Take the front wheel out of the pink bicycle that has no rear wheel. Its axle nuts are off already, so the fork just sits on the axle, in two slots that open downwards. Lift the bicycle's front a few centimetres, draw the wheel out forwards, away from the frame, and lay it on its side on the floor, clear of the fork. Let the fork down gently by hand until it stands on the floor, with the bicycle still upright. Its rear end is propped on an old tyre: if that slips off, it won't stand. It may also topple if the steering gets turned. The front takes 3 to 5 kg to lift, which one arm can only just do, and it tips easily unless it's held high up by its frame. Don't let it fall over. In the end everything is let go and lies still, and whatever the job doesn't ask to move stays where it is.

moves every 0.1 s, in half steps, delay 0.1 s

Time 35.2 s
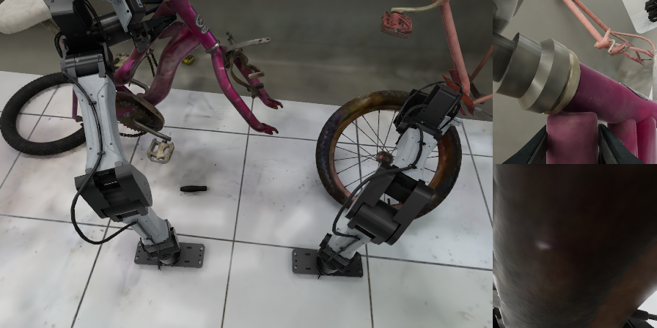C560 R621669395530548582474587459057 L461596399588497547541553426033

R521548539484498509490 L523512480506500506490
R524546544484498509490 L525514471507500508490
R523546542484498509490 L524510462509502507490
R500500500500500500490 L500500500500500500490
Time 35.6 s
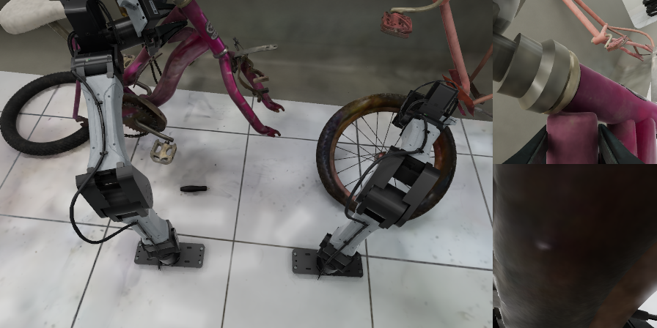C560 R625680402526559577467580450057 L467601401588500547539555426033

R500500500500500500490 L500500500500500500490
R496494493 L492488495
R493496492 L491486493
R493496492 L491484489
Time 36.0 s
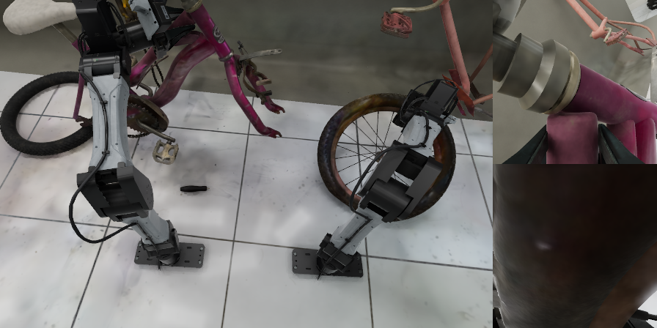C560 R626680402526559577467580450057 L469604402587502549539556427033

R495496491 L491482484500506496490
R493496492 L491480480500506496490
R493496492 L492478479499508494490
R494496494 L494478478499508494490
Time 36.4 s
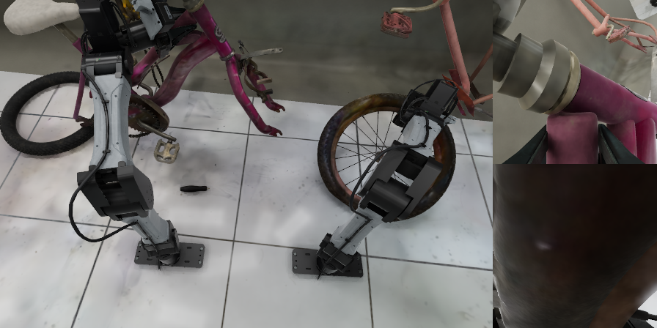C560 R626680402526559577467580450057 L470604403587502550540556428033

R494496494 L496478477499508494490
R494496494 L495478475499508494490
R496494493 L496476474499508494490
R498490497 L498474473499510494490
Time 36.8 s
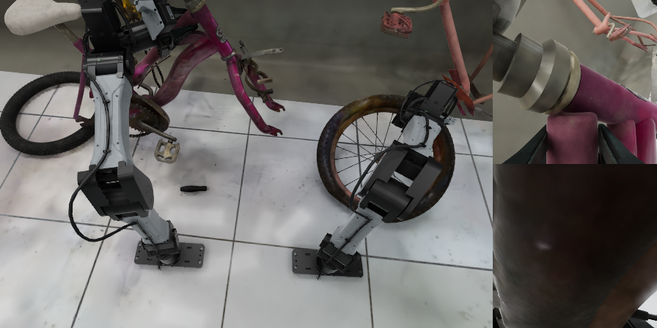C560 R625681402525560576467579449057 L470605404586502550540557428033

R499490498 L497474472499510494490
R499494498 L496472470499510494490
L496470470499510494490
L493470469500510493490
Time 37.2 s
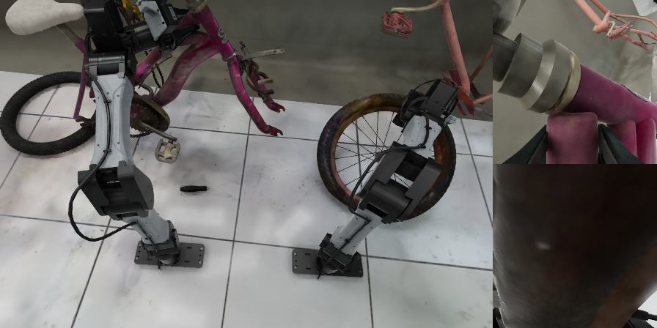C560 R625679402526559577467580449057 L471606404586503551540557428033

R500504500 L491466468499510491490
R500504500 L491466468499510491490
R499504498 L490466467499512491490
R505522509494500501490 L490466467499512491490
R511540519488500503490 L490466467499512491490
R518564531482500508490 L490466467499512491490
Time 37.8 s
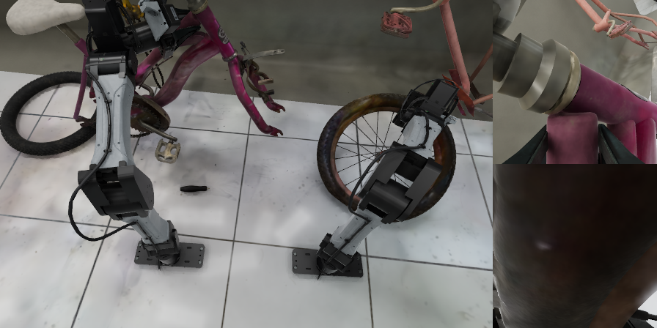C560 R625680402526559576467580449057 L471606405586503551540557428033

R525588543475498512490 L490466467499512491490
R526580545478498510490 L490466467499512491490
R525578543478498510490 L490466467499512491490
R524578541478498510490 L490466467499512491490
